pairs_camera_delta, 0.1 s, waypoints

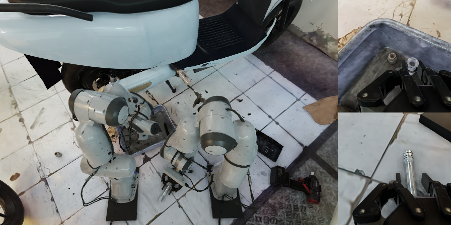R -15 475 1095, -44 86 25, -82 -50 28, 47. L -272 84 1297, -56 -3 83, 58 -72 38, 26. Camera 1208, -1 -47 -88

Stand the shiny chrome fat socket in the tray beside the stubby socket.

R: position x=+0 y=+0 z=+0 rotation rx=-0.2 ry=-0.3 rz=-0.2 grip=-5 | L: position x=+1 y=+2 z=+0 rotation rx=-0.5 ry=+0.0 rz=-0.1 grip=-22
